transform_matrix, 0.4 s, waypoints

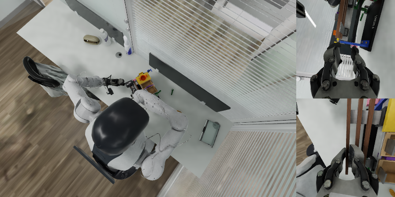R 302 182 168, 7 45 -89, 93 -36 -10, 8. L 316 331 128, 55 -83 6, -13 -15 -98, 24. Camera 139 -96 1312, 17 13 -98, 63 -77 1
right matrix: 0.364 0.928 0.074 0.302 0.820 -0.357 0.448 0.182 0.442 -0.102 -0.891 0.168; gripper: 0.008
left matrix: -0.822 -0.128 0.555 0.316 -0.536 -0.153 -0.830 0.331 0.191 -0.980 0.057 0.128; gripper: 0.024

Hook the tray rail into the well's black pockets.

right matrix: 0.310 0.934 0.177 0.298 0.844 -0.356 0.401 0.183 0.438 0.025 -0.899 0.157; gripper: 0.000
left matrix: -0.820 -0.125 0.558 0.316 -0.540 -0.152 -0.828 0.330 0.188 -0.980 0.057 0.129
